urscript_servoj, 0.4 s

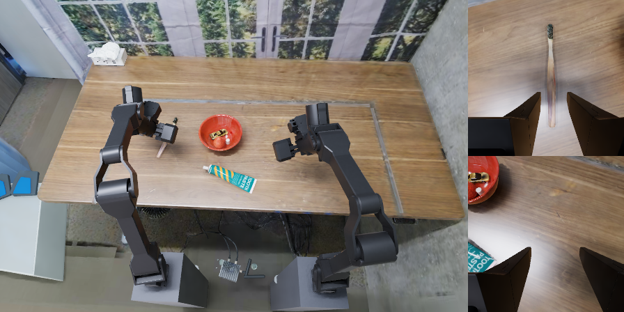R joints 9 90 71 -40 -6 -9, 388 -172 152, 49 18 -85, 34 -94 -1, 52. L joints 10 115 91 -44 10 24, 466 304 90, 39 -11 -91, -27 -96 0, 28. Camera -96 2 934, 49 3 -87, 3 -100 -1
servoj([0.1539, 1.5745, 1.2479, -0.7009, -0.1055, -0.1626]) # right
rq_move(101) # right
servoj([0.1806, 2.0099, 1.5946, -0.7738, 0.1829, 0.4206]) # left
rq_move(171) # left

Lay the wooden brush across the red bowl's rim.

rq_move(98) # right
servoj([0.1667, 2.1024, 1.5499, -0.6335, 0.1797, 0.4072]) # left
rq_move(169) # left
